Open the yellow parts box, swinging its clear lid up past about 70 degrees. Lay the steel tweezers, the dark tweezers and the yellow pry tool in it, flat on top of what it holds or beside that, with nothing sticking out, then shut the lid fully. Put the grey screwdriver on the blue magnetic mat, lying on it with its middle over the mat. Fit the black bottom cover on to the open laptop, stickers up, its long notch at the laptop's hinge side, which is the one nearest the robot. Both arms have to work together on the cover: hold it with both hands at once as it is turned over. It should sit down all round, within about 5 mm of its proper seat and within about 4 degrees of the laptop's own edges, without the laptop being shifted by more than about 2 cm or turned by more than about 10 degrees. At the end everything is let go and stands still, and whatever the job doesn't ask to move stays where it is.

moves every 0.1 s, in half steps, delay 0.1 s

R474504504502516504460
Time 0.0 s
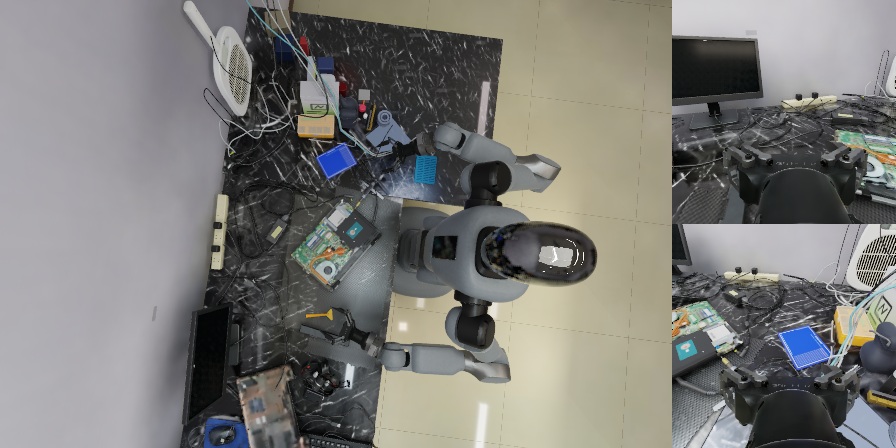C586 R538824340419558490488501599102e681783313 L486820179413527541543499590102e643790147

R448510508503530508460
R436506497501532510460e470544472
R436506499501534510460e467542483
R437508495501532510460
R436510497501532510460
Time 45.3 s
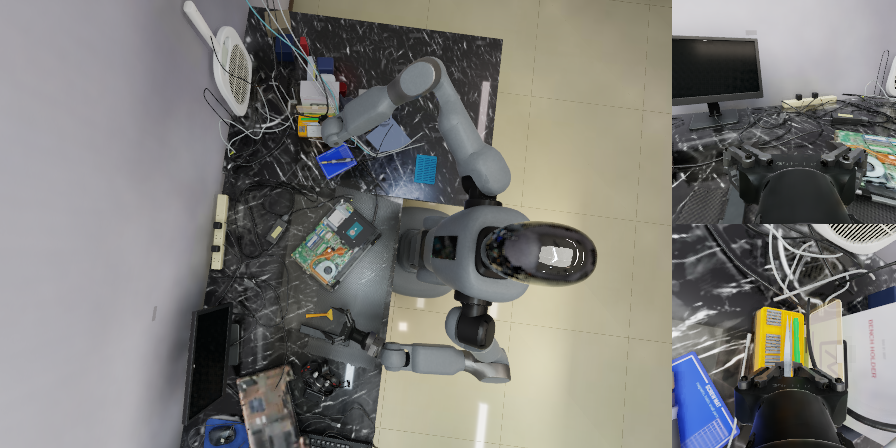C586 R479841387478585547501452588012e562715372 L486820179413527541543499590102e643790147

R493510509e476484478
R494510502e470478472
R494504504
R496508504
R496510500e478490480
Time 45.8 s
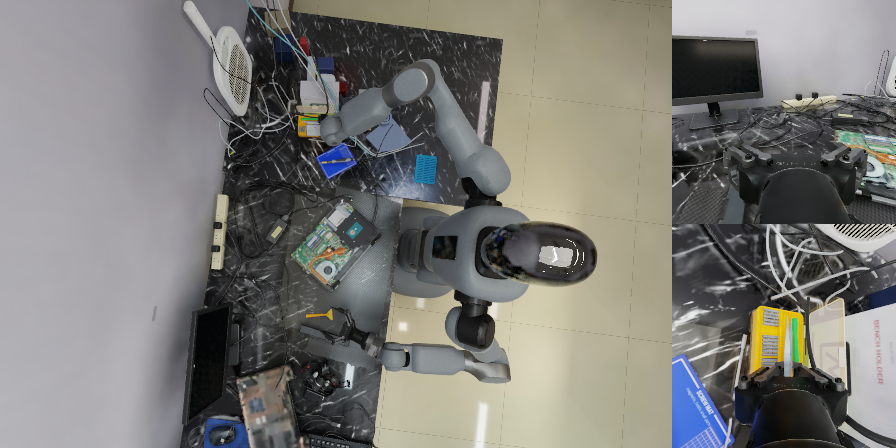C586 R478844388478585547502452588012e558713368 L486820179413527541543499590102e643790147

R498512500e474484474
R494504502
R496500502
R496498498
hold
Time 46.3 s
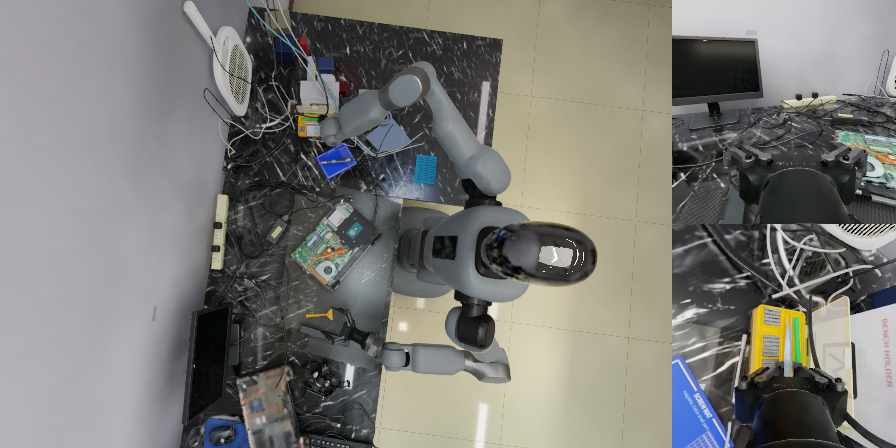C586 R478846388478585548501451587012e555712365 L486820179413527541543499590102e643790147

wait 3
R500498498500498500514 L502506500500496494460
R500500498500498500507 L506510498499492488460
R503482490e493474485 L508508501499490488460
R510464477500502500500e497458482 L508508503497490488460
R509454463498500500500 L508510503497492488466
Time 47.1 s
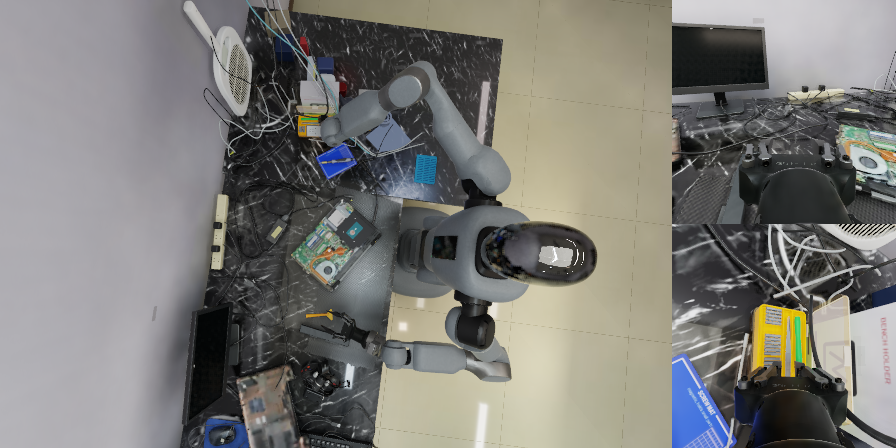C586 R479843386478585547502452588019e555708364 L487823178413536534536496593047e644791148

R510460453496498500500 L508506503499492488479
R520468448492502501500 L506508502499490488493
R526472444488506503500e516460495 L504506504499490488500
R532480445488510505500e518464497 L506506504499492488500e491496485
R538484447488512505500 L506504504499492488500e490490477
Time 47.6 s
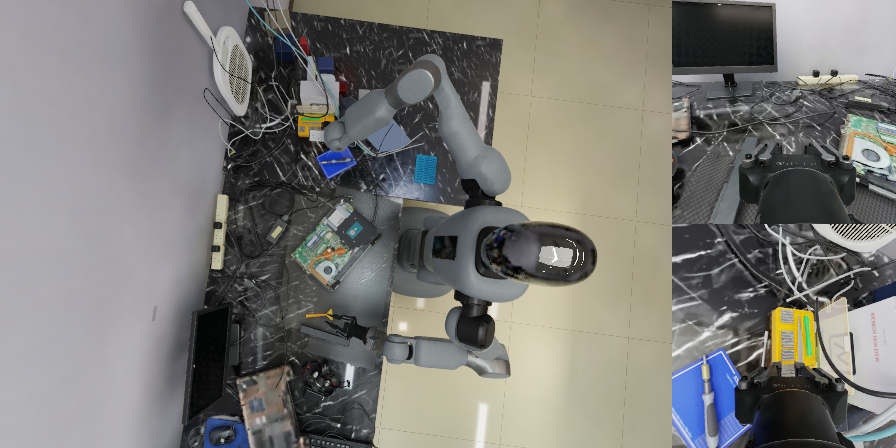C586 R484835373478588542508459591019e559700364 L489826178415547526526494596027e644792149

R544490446486516505500 L508510503497492486500
R542490447487518507500 L506508504497492488500
R544492446487518507500 L504504504499490490500e484498481
R548494448486518505500 L506508504499490488500e480494471
R548498452488520505500 L508510503497492486500
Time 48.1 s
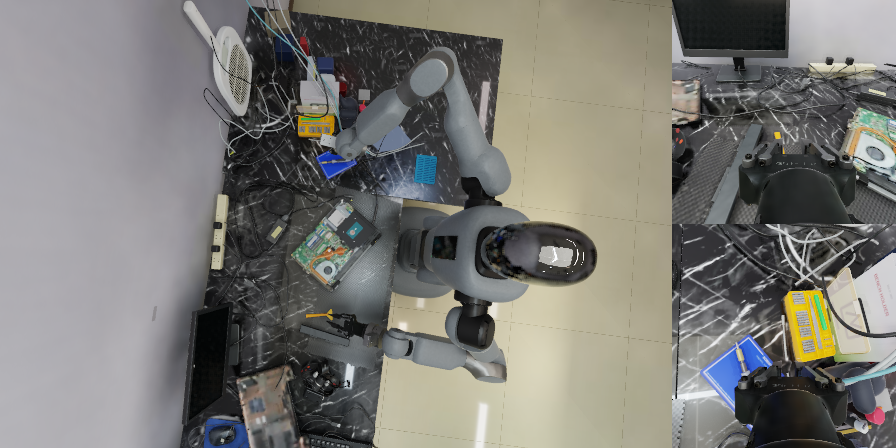C586 R495833360479591535526471592019e566698368 L491830177420558517516493598027e639790144

R549500454488520505500e541526539 L504508504497492488500
R553504454488520505500e546540547 L504506504497492488500e459466433
R557508453486524505500 L508510503497492488500e455466437
R559510455486522503500 L506508502497492488500
R557510459488522503500e539544535 L506508504499492488500
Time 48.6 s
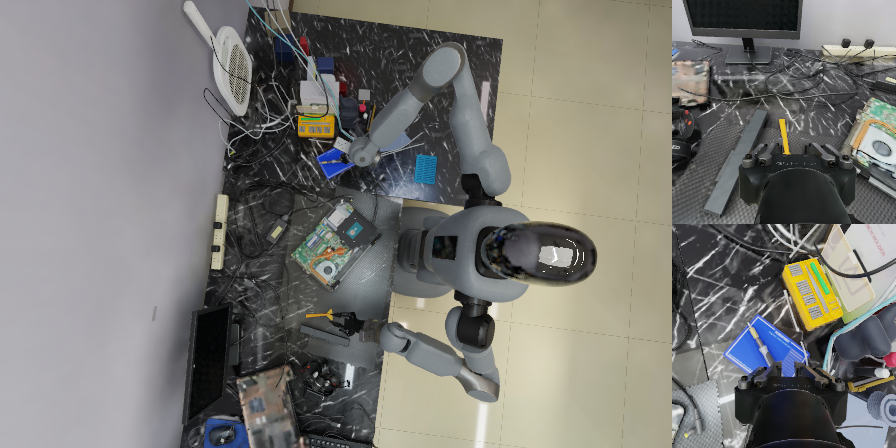C586 R507833351481594530544480587019e574702375 L493833176426566510507494600027e631785133

R557510461490524505500e543556539 L504506502497492488500e451484464
R559514459488526505500 L506510502497492488500e449484464
R561516461488524503500 L504506502497492488500
R561516463490524501500e538552525 L506508504499492488500
R538510477494514500500e532550522 L500502504500496494500e464484475
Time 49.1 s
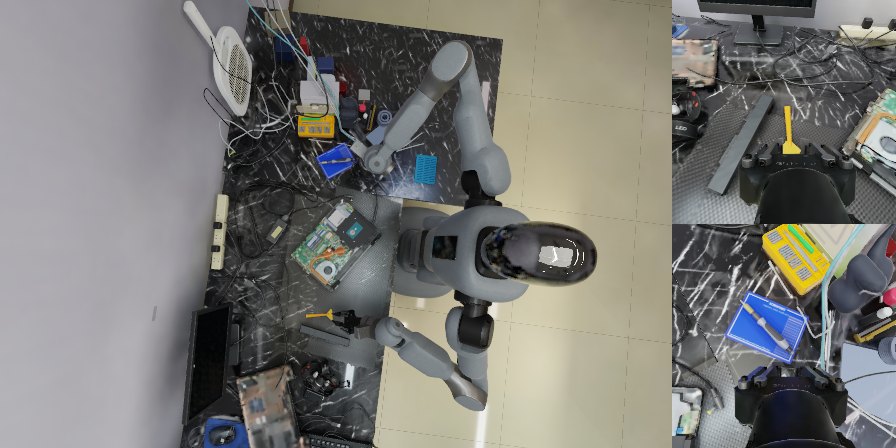C586 R523837342485595526566490574019e583712381 L495836176435576502497495600027e620784126

R532508477492512503500 L502504502498496494500e462476471
R534506479494516502500 L504506498497494492500
R538510477494514500500 L502506500499494492500
R521506486496508500500e523534510 L500504498e468472472
R519504488496506500500e527538512 L500504500500498498500e463456461
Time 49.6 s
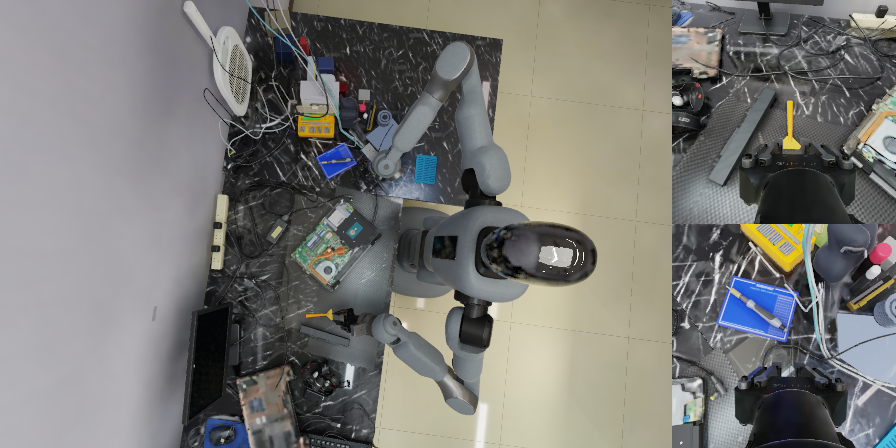C586 R530838337486596523574494567019e588719384 L496837176439579499493496600027e612783123

R519504486496508502500 L504506496498498496500
R519504488496508500500 L504508498498498494500
R515504491498506500500 L500502498e464468477
R511502493498506502500e514520505 L500502498500498498500e461452467
R511502493e517524507 L502504498
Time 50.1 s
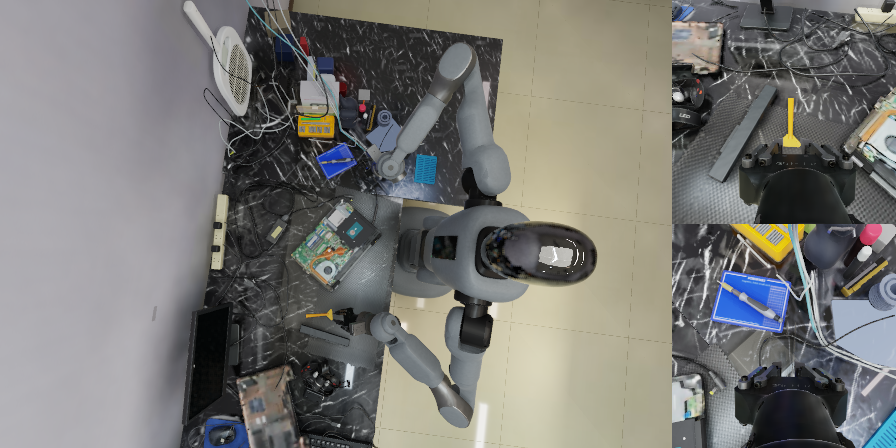C586 R534839335487597522578497562019e591724386 L496838176441581497491497600027e604774116

R511502493498504500500 L502504498500498498500
R511502493498506500500 L500502498500496496500e467468483
R510502495 L498502498e458458477
R506502498 L498500494
Re508510501 L502504500
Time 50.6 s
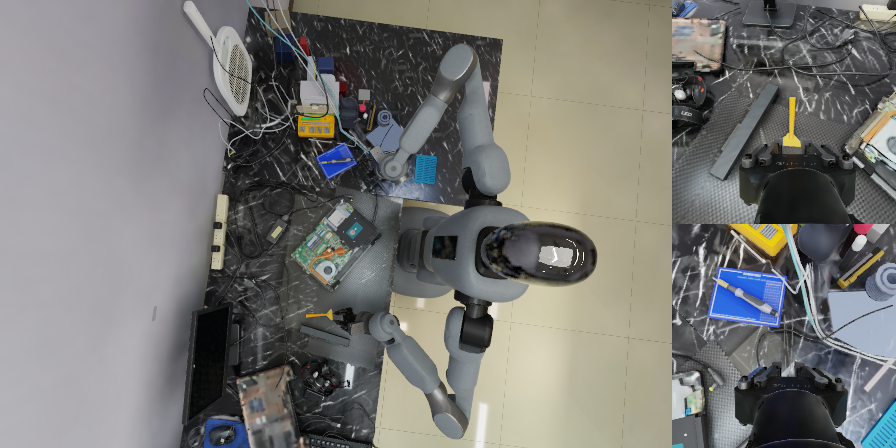C586 R536840334488597521580497559019e593727387 L496838176443582496489497599027e598768113

Re508510501
hold
hold
hold
hold
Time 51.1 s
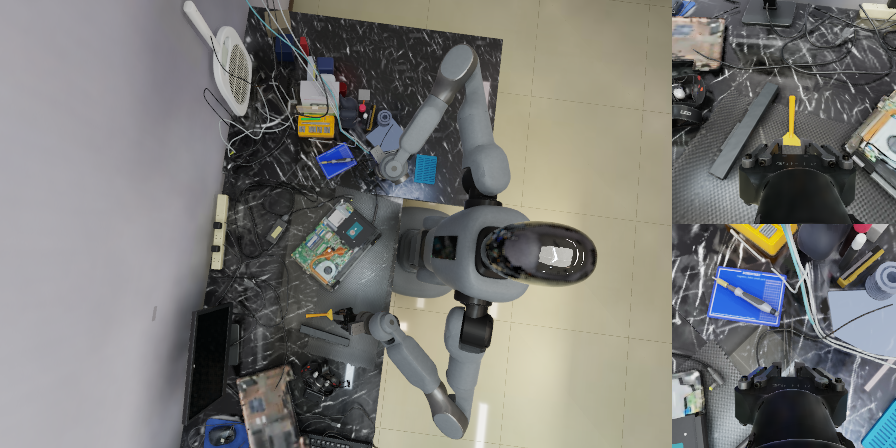C586 R536840334487597521580498559019e594728387 L496839176443582496489497599027e598768113

hold
hold
hold
R495520508500500500507 L482518497
R491540515500500500507 L466534497500502500500
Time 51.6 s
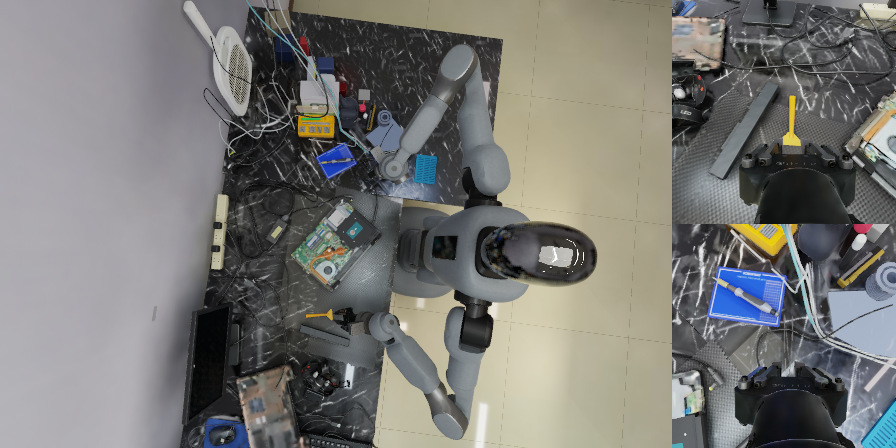C586 R536841334487597520580498560020e594729387 L495840176443582496489497599027e597768113

R495532514500500500505 L474528496e474498500
R497526510e504518502 L480524496e474490496
R495526510e504522502 L478522498498504500500
R497526510 L478524496
R497520508 L484520499
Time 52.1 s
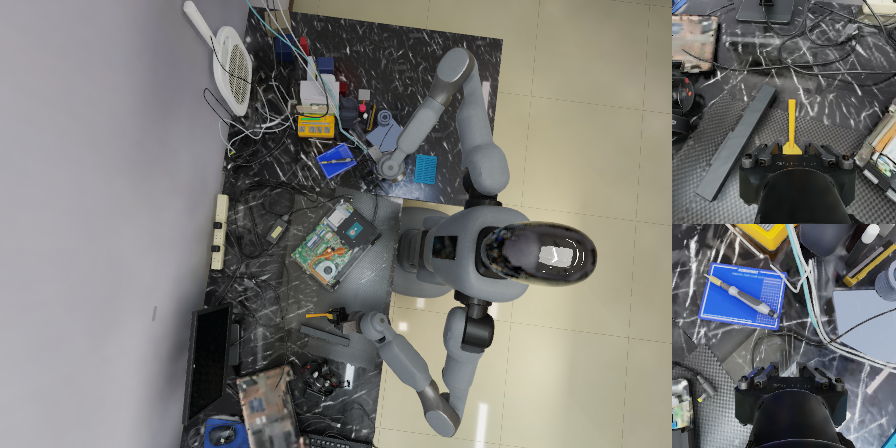C586 R535848337487597520580498560025e593732387 L489846175443582496491498600027e592769113

R496516506 L490516499e486496499
R496514504 L492514501e484488495
R496512502 L492512499
R498510502e504516500 L494512500
R498510502e506518502 L494510500
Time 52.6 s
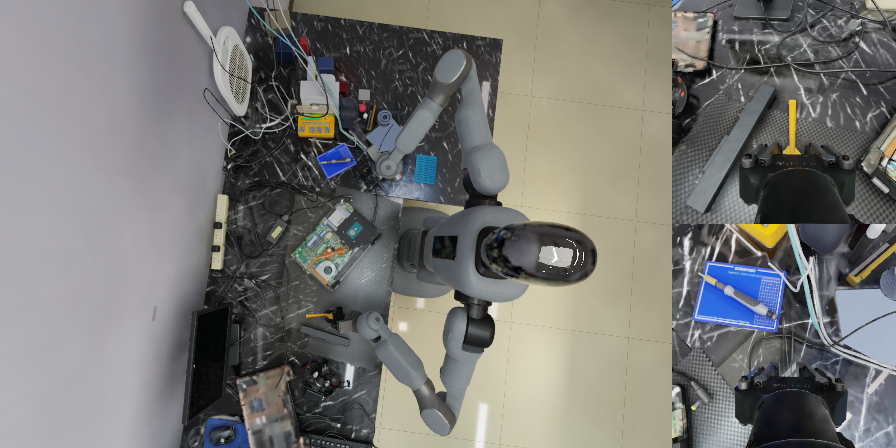C586 R534851338487597520580498560025e593733387 L486849175443582496491498600027e589770114

R500510502 L496508500
R498506502 L500508502e492490497
R498506502 L500508502e490488495
R498506500 L500506500
L500504502
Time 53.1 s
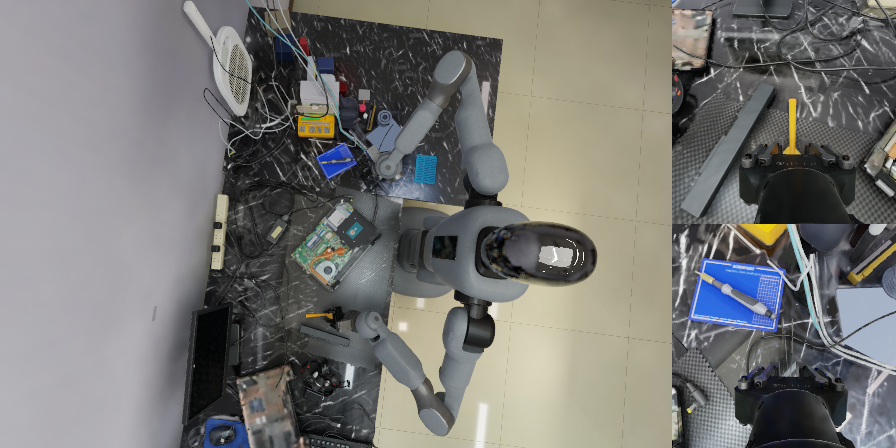C586 R534853338487597520580498560025e593735387 L486851175443582496491498600027e588769114

L502504502
L502504500
L502504500
L502504500
L502504500
L502502500
L504502500
L504502500
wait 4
R498502500500500500494 L502502500500500500494
R498502500500500500494 L502502502500500500494
R498502500500500500488 L502502500500500500488
R500502500500500500489 L502502500500500500488
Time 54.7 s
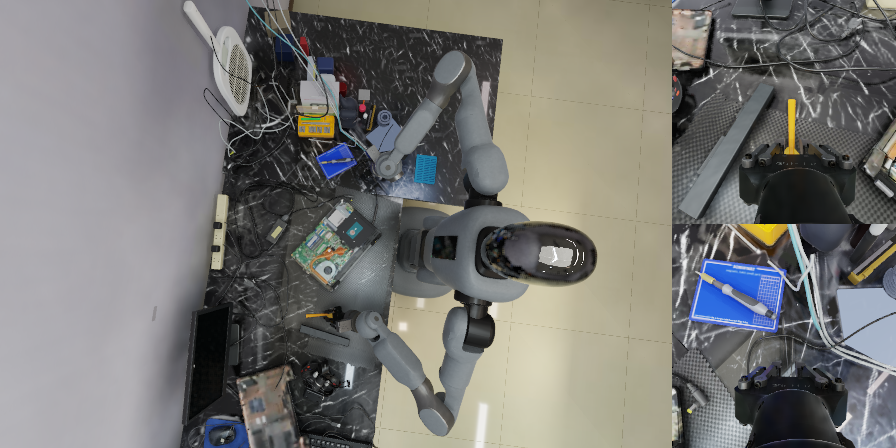C586 R534853338487597521580498560018e593735387 L486851175442582497491498600020e588769114

R500502500500500500490 L502502498500500498489
R502502500500500500492 L500502498500500498491
R502502500500500500495 L500500498500500500493
R502502500500500500495 L500500496498500500494
R502502500500500498504 L500500498498500500495
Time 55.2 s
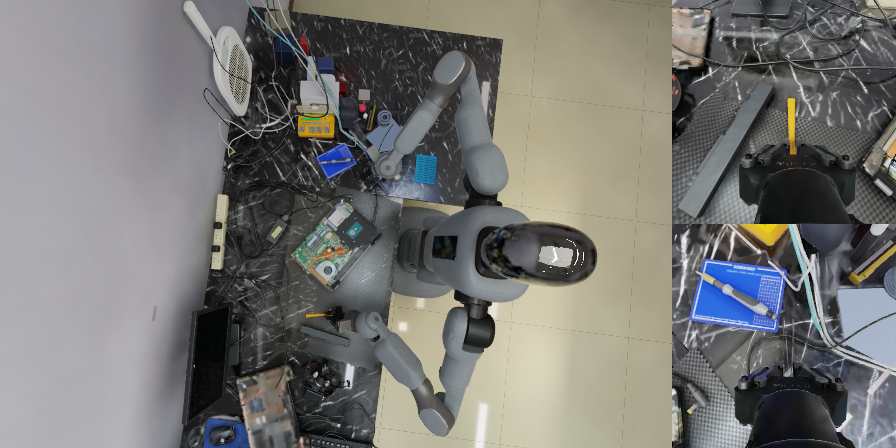C586 R534853338487597520580498560014e593735387 L486851175443582497491498600009e588769114

L500500500500500500495
L498500502500500500504
hold
hold
hold
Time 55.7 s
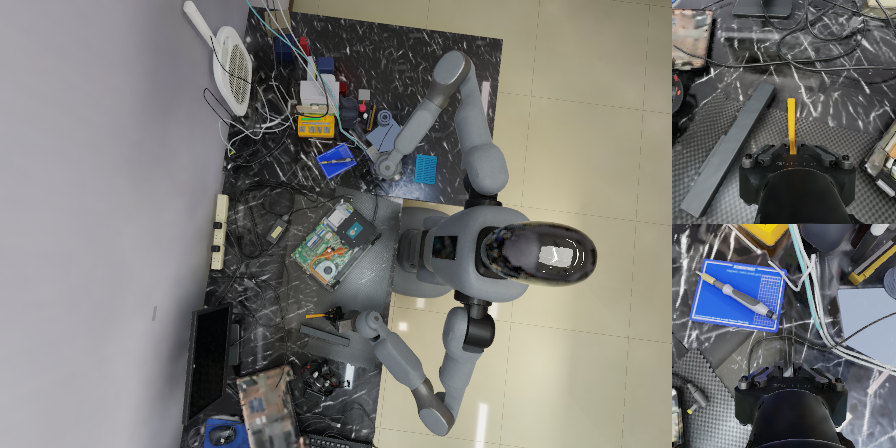C586 R533853338487597521580498560014e593735387 L486851175442582496491498600009e588769114

hold
R511500485500494500500 L498484502
R520498470500490500500 L498466502
R529498458500488498500 L495442508
R531498455500486498500 L491426513
R516478471498484500500e512504503 L486426523508504505500
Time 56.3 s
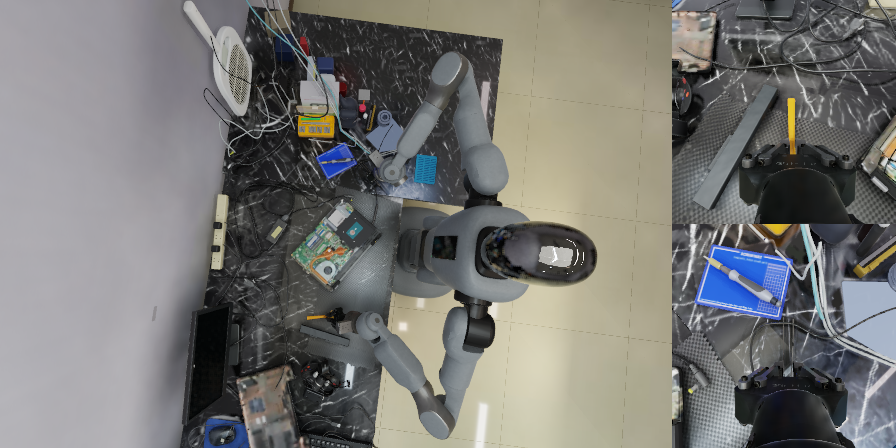C586 R538853331486597520575498566014e592735387 L487844175444583495490499600009e587765112

R503460488498484500500e531498508 L484430531512504505500e487456485
R478448504500488502500 L485440539516504505500
R463446511500490502500 L482442548521506506500
R451448520502490502500 L482448552527506506500
R448454528504488502500 L482452558529506506500
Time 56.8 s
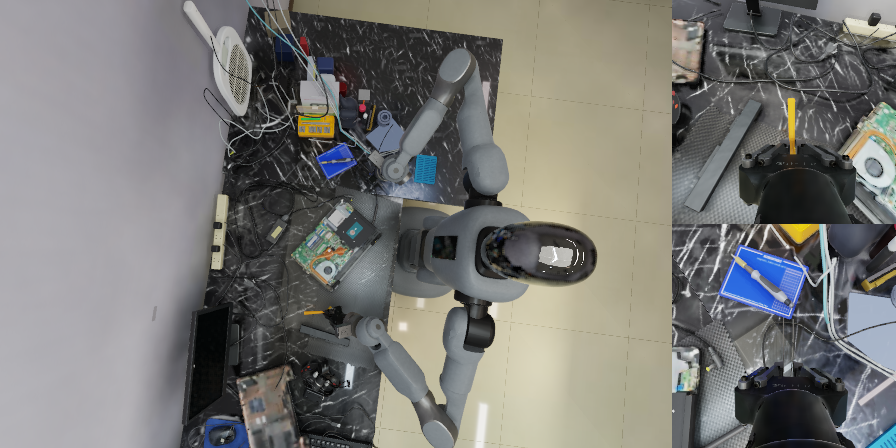C586 R534843331485597518566497575014e595733387 L485832185443581512494482598009e586756109

R442466533506486502500 L482454558528506504500
R441474537508486501500 L482456558530508504500
R441478539510484501500 L480456554531506506500
R439480539512482499500 L482460552530506504500
R439482541512482499500 L482458556530506504500
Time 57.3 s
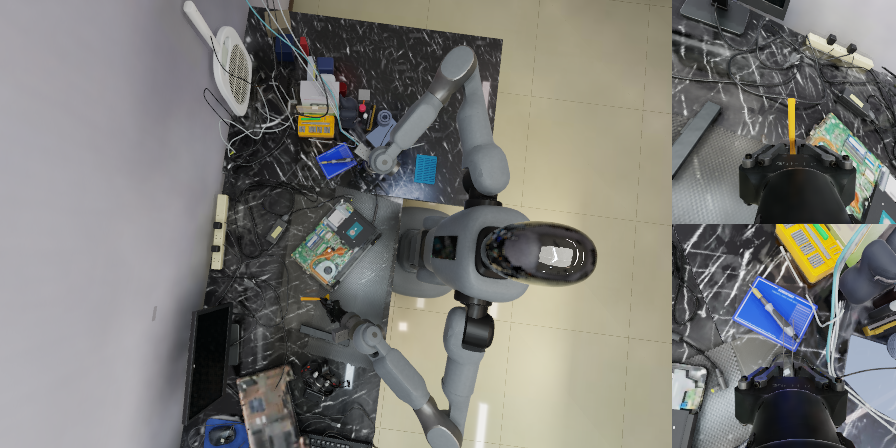C586 R522837339483596521555491583014e594731387 L482824198444575535500458591009e587753108

R437482541510482501500e482502495 L480458554531506506500
R439482541510484499500e484504495 L482456556531506506500
R441484539510484499500 L482458554530506504500
R441486541510482499500 L480456556530506504500
R443488541510482497500 L480456554530506504500e491526511
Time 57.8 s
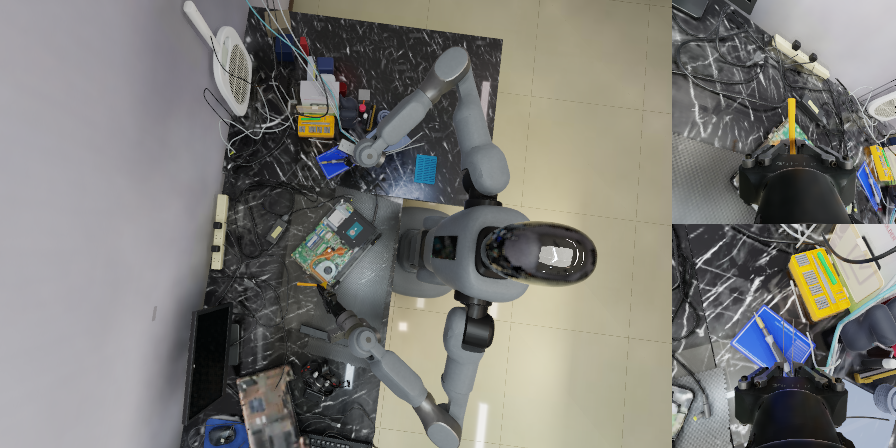C586 R506834349480594527538481591014e588730385 L479815214446560559506433574009e588760110

R443490543510484499500 L482456556530506504500e489524511
R443492545508484499500 L482458554530506504500
R447496546508482497500 L484456555530506504500
R446496548508482497500 L482456554531506506500
R448500548508484495500 L482454556531506506500e482536522
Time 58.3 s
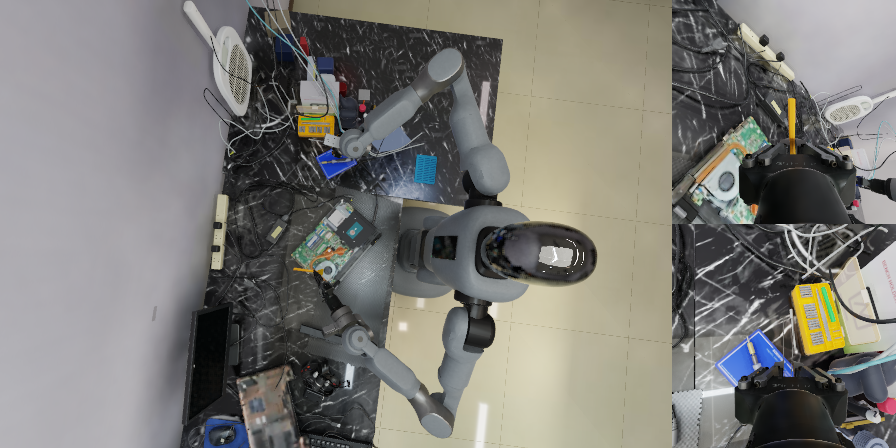C586 R494833359478593530523475594014e582728384 L477807228449542575511417554009e586770114

R448500550508484495500e465464485 L482458554530506504500e477532520
R450502550506482496500e449424470 L480456554530506504500
R450498558508482495500 L482458554530506504500
R455504564510486497500 L482456554530506504500
R460514557508490497500 L484456551530506504500e470534530
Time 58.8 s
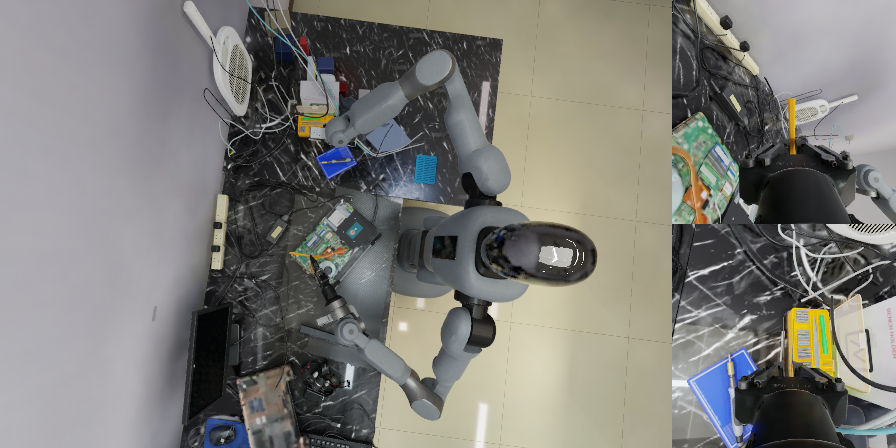C586 R480835371476592531504469595014e571717377 L474797244454516587515404525009e581782122

R474526546504496498500e458482471 L484460547528504504500e470522524
R479524538e464486475 L483466537522502504500
R486522531 L487470533518504503500
R491512517 L489478517510502503500
R496510506e478484482 L491478513510500503500e482494501
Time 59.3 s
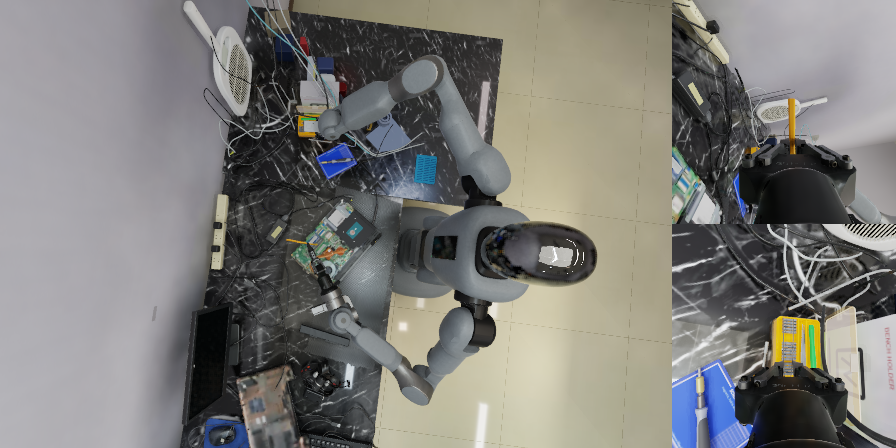C586 R476842379477592532502468595014e563713372 L471791254457499590516402507009e576789129

R494508500e474476474 L493476515510502503500e478492500
R496504506 L493480515508502503500
R496502504 L491480513508500503500
R496504500e480482479 L495482512508500503500
R498504498e476478474 L493480511508502503500e482492499
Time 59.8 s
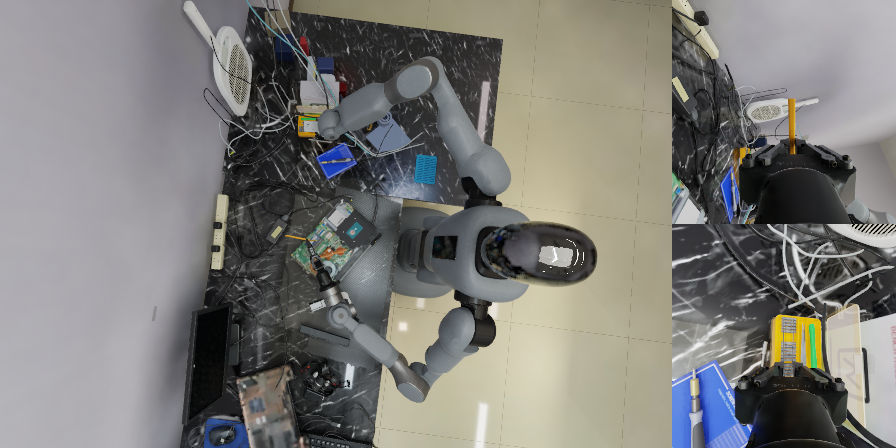C586 R476844379477592531502468595014e560711369 L471789257458492590517401499009e573790131

R496500504 L493480509506502504500e478486496
R496502504 L490480507504500504500
L494482506
Re484486481 L494484502
Re484484481 L494484500
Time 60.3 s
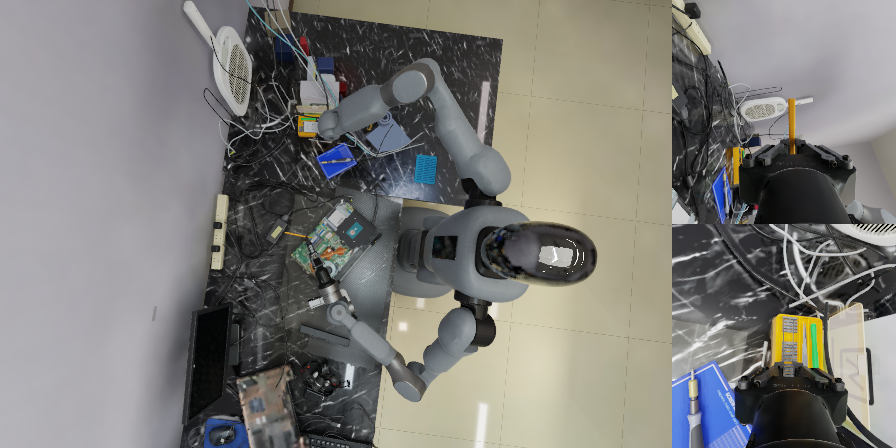C586 R476845379477592531502468595014e557709366 L471788259459489591517402496009e571789131

R498496502 L494484500
L496484500
R498498498 L496486500
L498488500
L498490500
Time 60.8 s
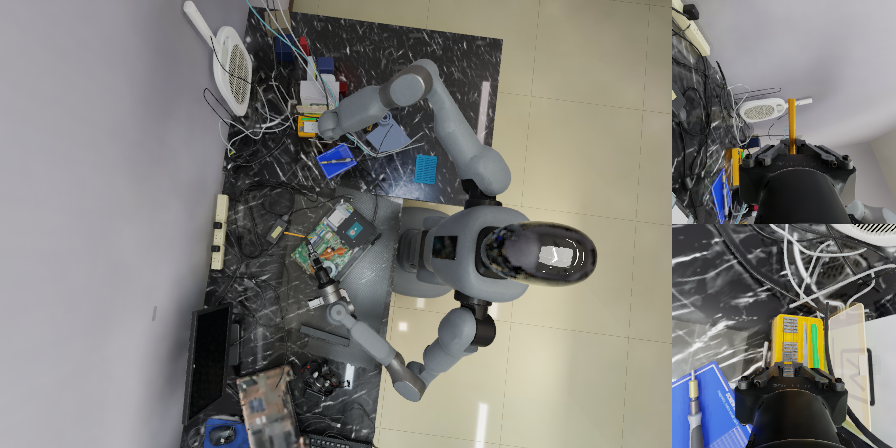C586 R476845379477592532502468595014e555707364 L470787259459489591517402496009e571789131

L500494500
hold
hold
hold
hold
R500500500500500500514
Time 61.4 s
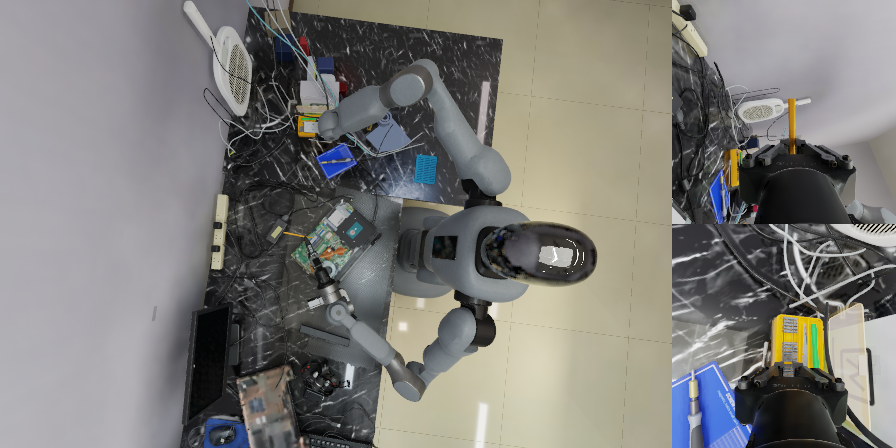C586 R476845379477592532502468595014e555707364 L470786259459488590518402495009e571789131

R498498500500500500509
R498500500500500500505
hold
hold
hold
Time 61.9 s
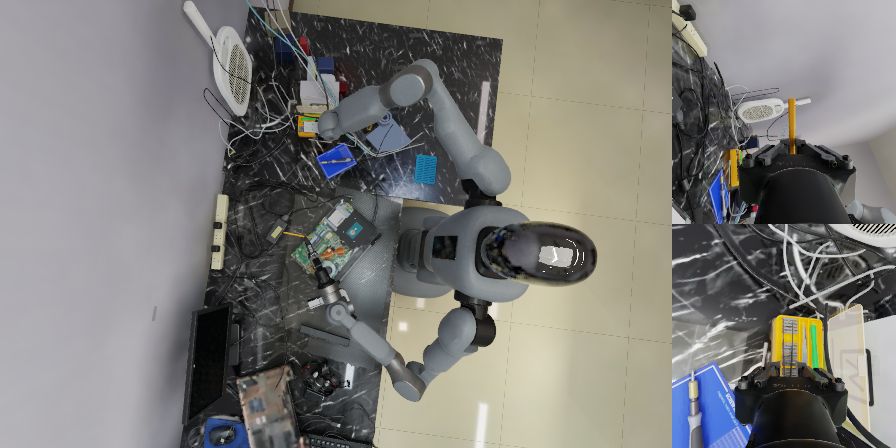C586 R475845380477592532502467595023e556706364 L470786259459488590518402495009e571789131

R505480492
R511460485
R511454467490498505500
R513462455481496508500e537458511
R514466447475498510500e543462513
R512464445475498512500
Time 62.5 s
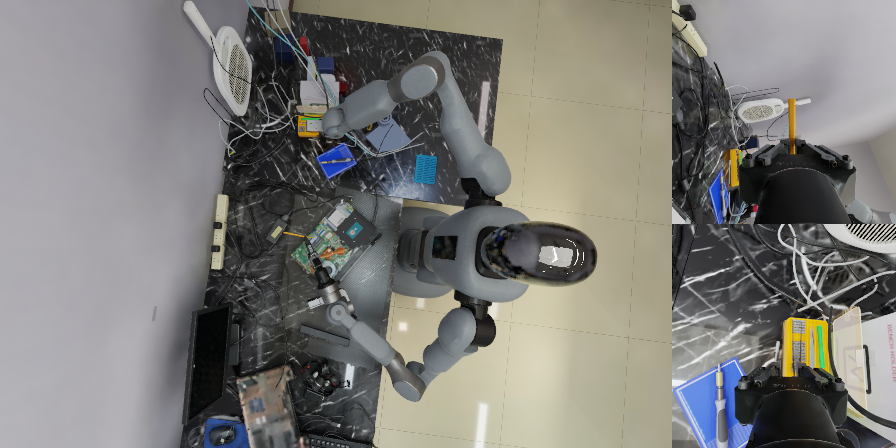C586 R478835370472594521502479598023e563700367 L470786259459488590518402495009e571789131

R509468441473498512500
R507468439471500512500
R503468438471500510500
R501468436471500510500e533492513
R497468438471500508500e529494510
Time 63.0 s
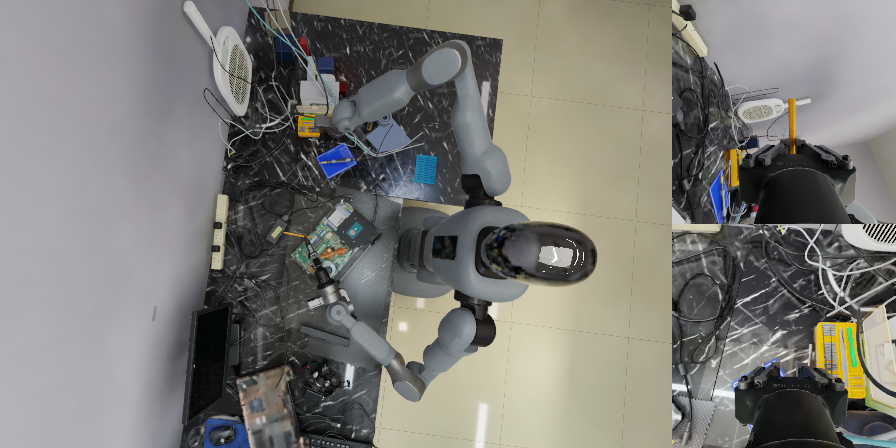C586 R479827353462592496502505600023e575698373 L470786259459488590518402495009e571789131

R499470442472500506500
R497470440470500506500
R495470436469500508500
R493472438470502506500
R493472438470502506500
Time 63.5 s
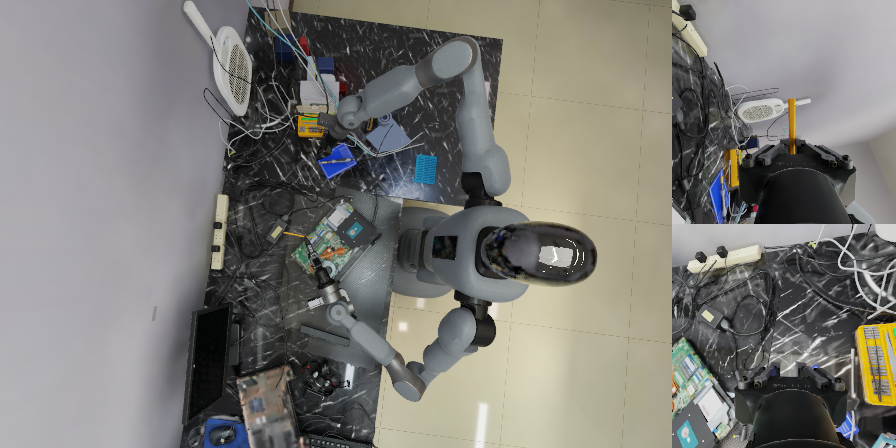C586 R478820339457587474501529596023e581699376 L470786259459488590518402495009e571789131

R495470436468500506500
R497472438468500506500
R493472438470500506500
R495474438470502506500
R495474438470502506500
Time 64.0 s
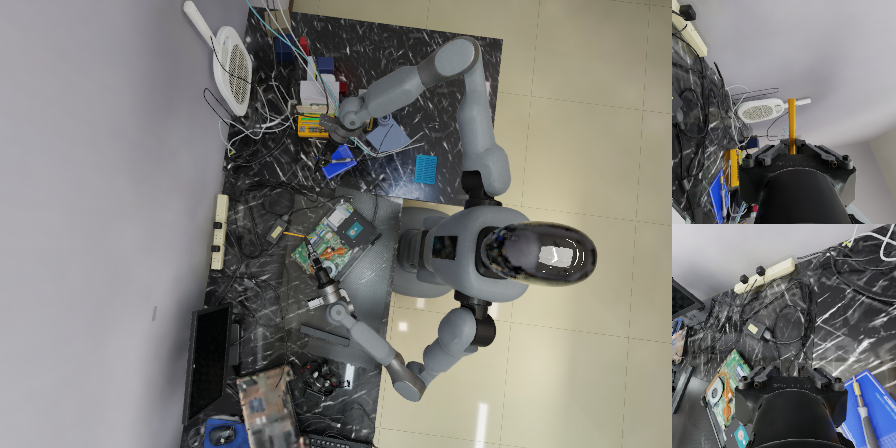C586 R475811321451572450499557582023e583705379 L470786259459488590518402495009e571789131

R497474436468500506500
R495472436468500506500
R495474440470500506500
R495474438470500506500
R497474438470500506500
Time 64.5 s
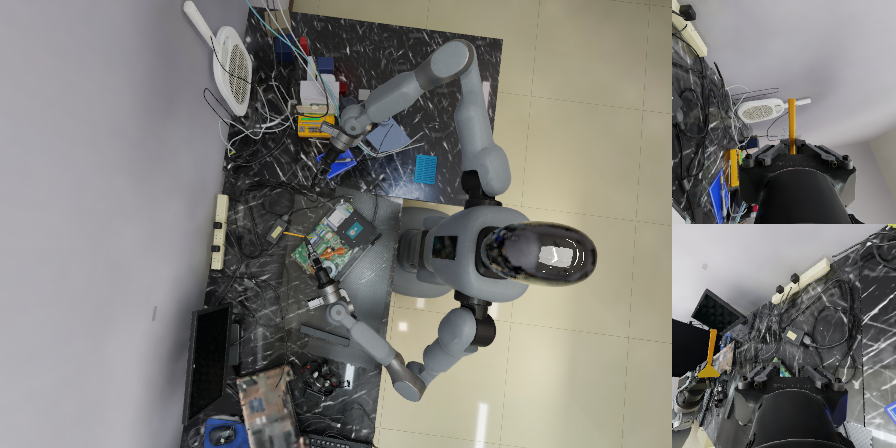C586 R474803304447551432495578563023e582711381 L470786259459488590518402495009e571789131

R497474438470500506500e490540507
R497474436470500504500e488544505
R495472438468502504500
R497474436470500506500
R499476434470498506500
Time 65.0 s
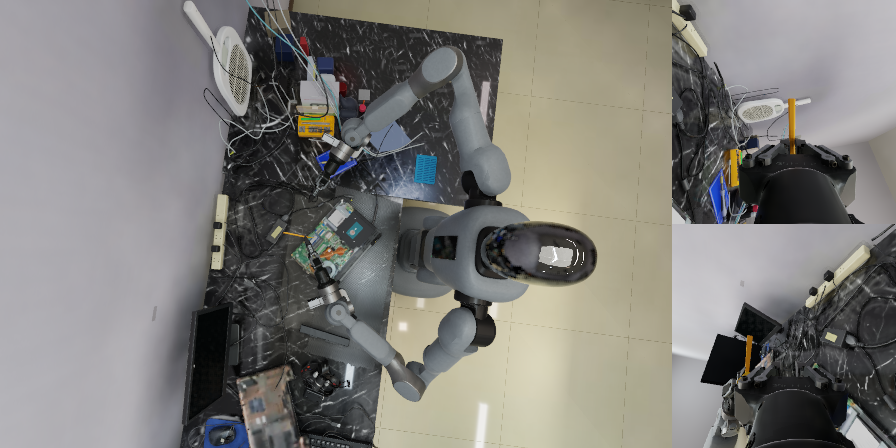C586 R472795289444528422490591539023e578720381 L470786259459488590518402495009e571789131

R497474436470500506500e478552496
R497490464484500503500e494542502
R500488470484500501500
R495480466480500504500
R497484460482500503500
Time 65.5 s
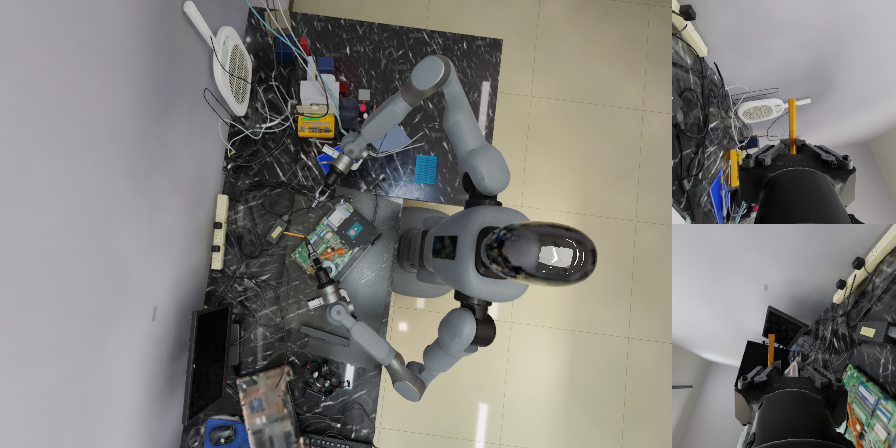C586 R471789277444509418486597520023e573728380 L470786259459488590518402495009e571789131

R498494478490500503500e498532500
R501494482492500503500e504536504
R497492484490502501500
R497490482490500501500
R499492484492500503500
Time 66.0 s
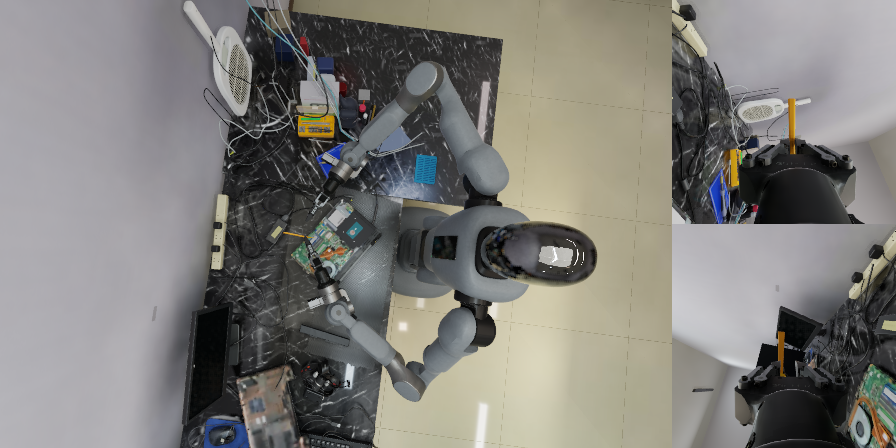C586 R471787271444501417485598511023e571734379 L470786259459488590518402495009e571789131

R497494488494500502500e502526500
R499496488494500500500e506528502
R497496492
R497496492496500500500
R499494492494500502500
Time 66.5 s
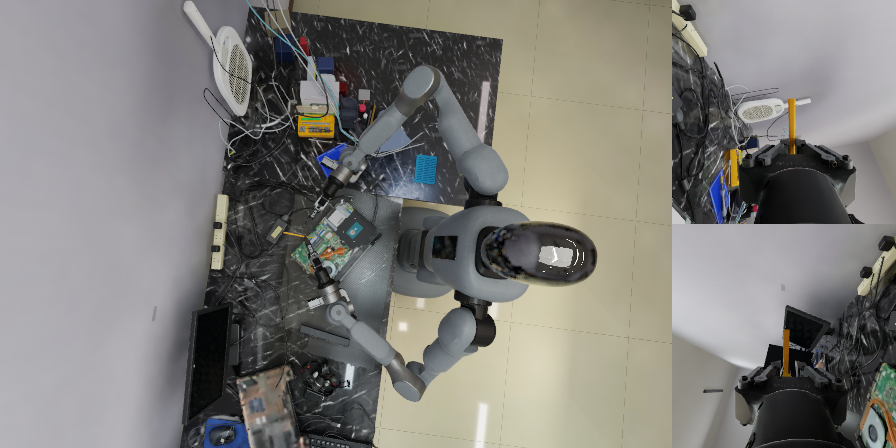C586 R470785268444496417484598507023e570739379 L470786259459488590518402495009e571789131

R500498494e504518502
Re508514503
hold
hold
hold
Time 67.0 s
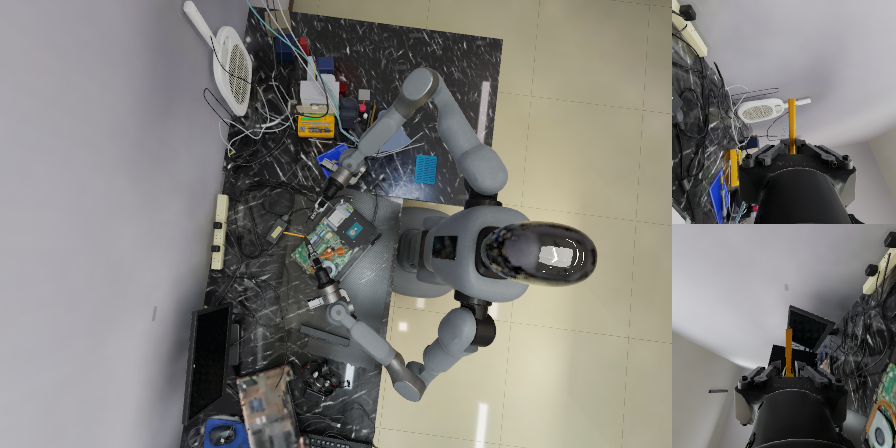C586 R470785268444494418483598505023e570741378 L470786259459488590518402495009e571789131

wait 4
R483500489500500500508
R470498478500500500508
R474496476500500500505
R480498479e493524492
R481500483e498528494
R485496483
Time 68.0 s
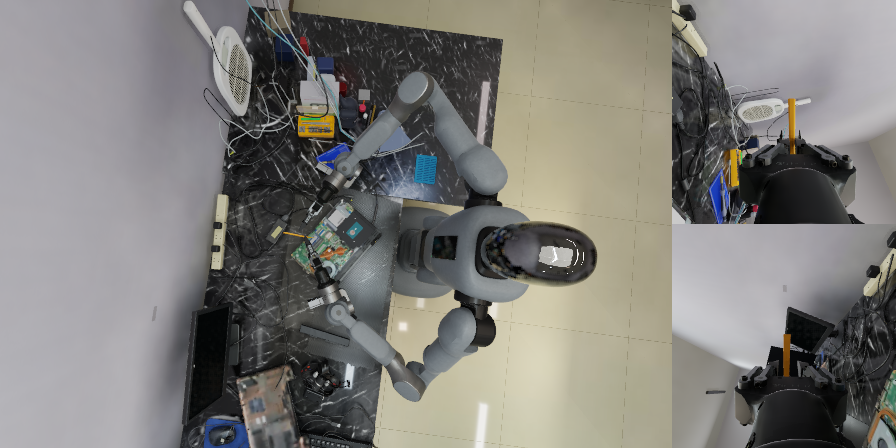C586 R464785263443495418483598505029e567744376 L470786259459488590518402495009e571789131

R489498487
R491498487
R491500489e502520496
R493498489e504524498
R493498490
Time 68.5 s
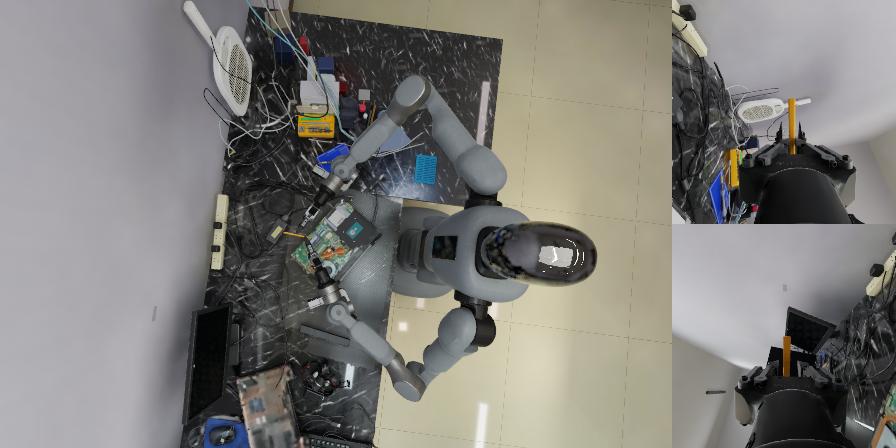C586 R462784260443495418483598505029e565747374 L470786259459488590518402495009e571789131

R493498489
R497498490
R498498494
Re504510500
Re506510502
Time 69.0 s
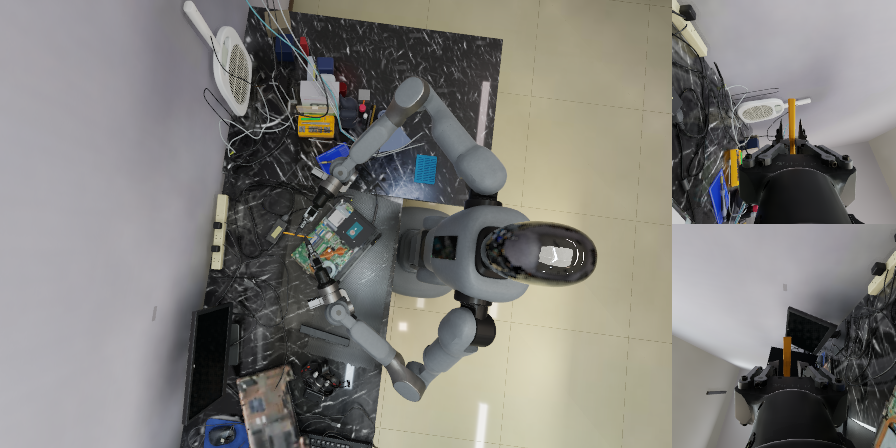C586 R461784259443495418483598505029e565748374 L470786259459488590518402495009e571789131

hold
hold
hold
R500500500500500500494
R500500500500500500494
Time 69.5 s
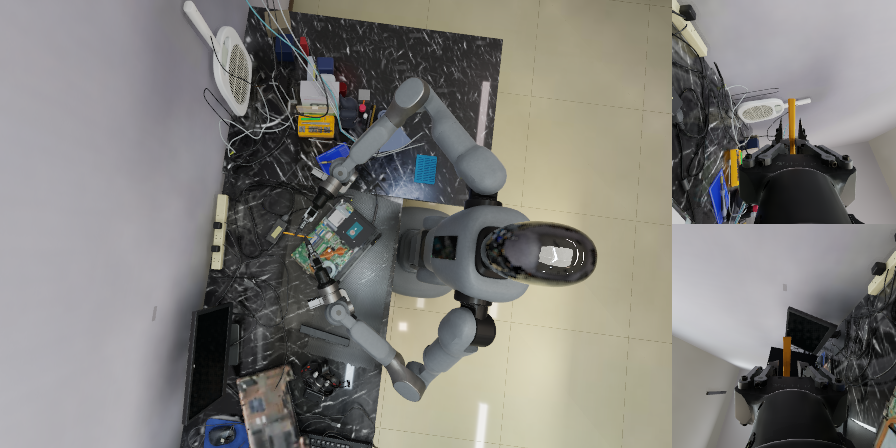C586 R461784259443495418483598505028e565750374 L470786259459488590518402495009e571789131

R500500500500500500488
R500500500500500500488
R502502500500500500488
R502502500500500500491
R500500500500500500493
